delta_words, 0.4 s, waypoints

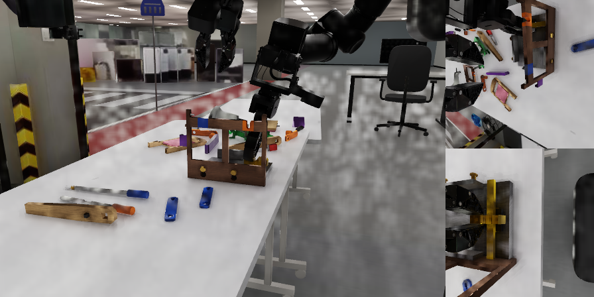R 71 264 903, -25 97 8, -31 0 -95, 14. L -20 36 865, -11 79 60, -95 -27 18, 29. Camera 318, 0 27 96, 100 0 0

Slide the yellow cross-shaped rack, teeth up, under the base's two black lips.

R right 0 open 20 L right 0 open 1
